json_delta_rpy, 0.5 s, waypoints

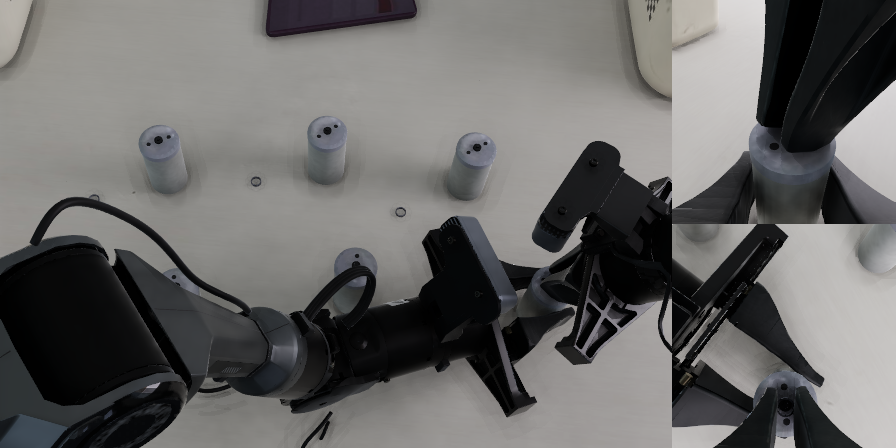R 272 -211 81, 24 35 -90, 82 -57 -1, 12. L 273 -206 37, 34 -90 -27, -94 -35 0, 35. Camera -2 -6 701, 46 -3 -89, -1 -100 3

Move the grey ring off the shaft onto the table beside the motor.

{"right": {"position": {"x": -2.3, "y": -10.3, "z": 23.5}, "rotation": {"roll": 0.5, "pitch": -0.3, "yaw": 1.1}, "grip": 0.11}, "left": {"grip": 0.26}}
